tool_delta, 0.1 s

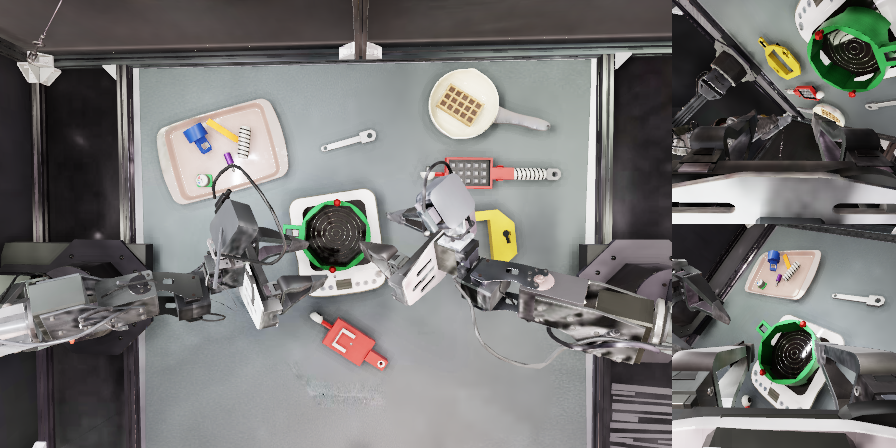R 27 590 -28, -73 62 29, 65 48 60, 55. L -65 567 -65, 85 51 14, -47 60 64, 55. Camera 773, -6 100 -3, 100 6 0

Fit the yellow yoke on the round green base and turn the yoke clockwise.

R506508497496501502500
